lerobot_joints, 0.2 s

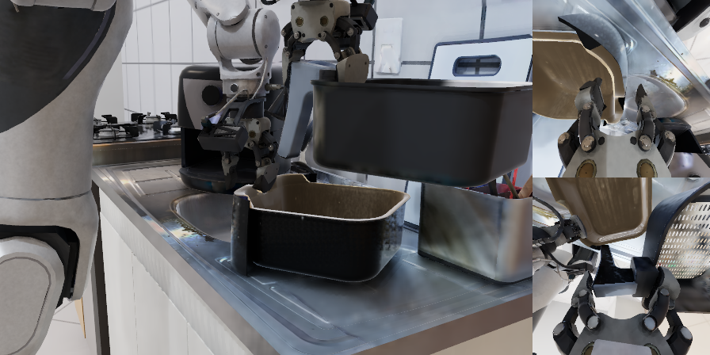R joints 98 -38 -86 -122 37 8 68, 310 -324 286, 7 6 -100, 37 -93 -3, 101. L joints 154 112 -151 -77 13 -45 -40, 279 -157 118, 0 -3 -100, -59 81 -2, 54. Camera -90 -913 320, 46 86 -22, 88 -47 0
{"right_j1.pos": 98.3, "right_j2.pos": -38.0, "right_j3.pos": -85.9, "right_j4.pos": -122.3, "right_j5.pos": 37.3, "right_j6.pos": 8.1, "right_j7.pos": 68.4, "right_grip.pos": 84, "left_j1.pos": 153.6, "left_j2.pos": 111.8, "left_j3.pos": -150.8, "left_j4.pos": -77.0, "left_j5.pos": 13.4, "left_j6.pos": -45.1, "left_j7.pos": -40.2, "left_grip.pos": 45}

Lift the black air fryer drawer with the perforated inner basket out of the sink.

{"right_j1.pos": 98.5, "right_j2.pos": -39.0, "right_j3.pos": -86.4, "right_j4.pos": -122.3, "right_j5.pos": 37.7, "right_j6.pos": 7.8, "right_j7.pos": 67.9, "right_grip.pos": 50, "left_j1.pos": 152.3, "left_j2.pos": 107.9, "left_j3.pos": -154.8, "left_j4.pos": -79.2, "left_j5.pos": 15.5, "left_j6.pos": -49.3, "left_j7.pos": -41.8, "left_grip.pos": 44}
